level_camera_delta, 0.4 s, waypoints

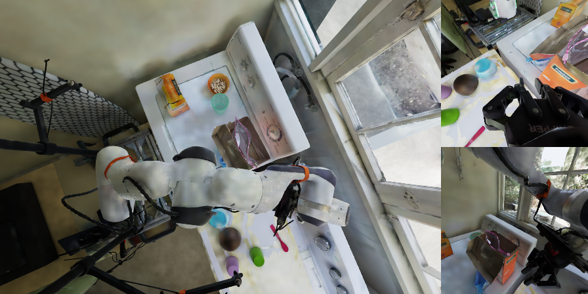R 186 957 -117, -66 74 14, 28 6 96, 34. Camera 1171, 0 100 8, 100 0 0

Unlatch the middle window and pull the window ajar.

R549382603480487446501
